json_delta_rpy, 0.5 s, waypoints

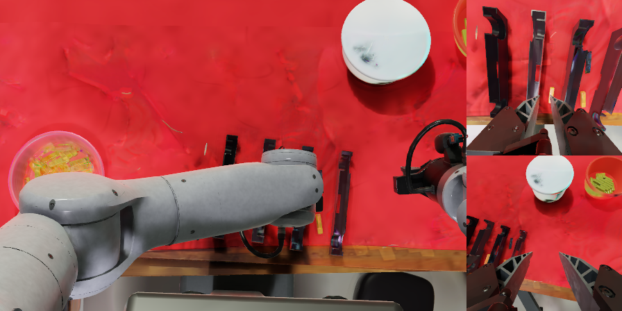R 261 -283 163, 33 5 -94, 15 -99 0, 43. L 195 -57 46, -3 2 -100, 0 -100 -2, 18. Camera 98 14 1086, 19 1 -98, 4 -100 0

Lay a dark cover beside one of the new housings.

{"right": {"position": {"x": 0.0, "y": -0.2, "z": 0.0}, "rotation": {"roll": -0.2, "pitch": 0.1, "yaw": -0.1}, "grip": 0.54}, "left": {"position": {"x": 1.3, "y": 118.2, "z": 6.1}, "rotation": {"roll": -0.2, "pitch": -0.6, "yaw": 36.5}}}
